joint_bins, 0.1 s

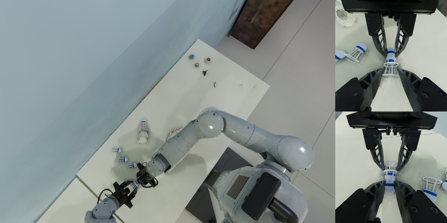R joints -4 -101 -35 -74 100 14 -4, 352 281 20, 12 63 -76, 98 -18 0, 22. L joints 164 31 -116 -73 -46 -31 -55, 362 331 18, -9 -54 -84, -98 17 0, 35. Camera 316 88 1045, 17 -20 -96, -76 -65 0

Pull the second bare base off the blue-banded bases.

128 128 128 128 128 128 128 22 129 128 128 133 126 124 125 66
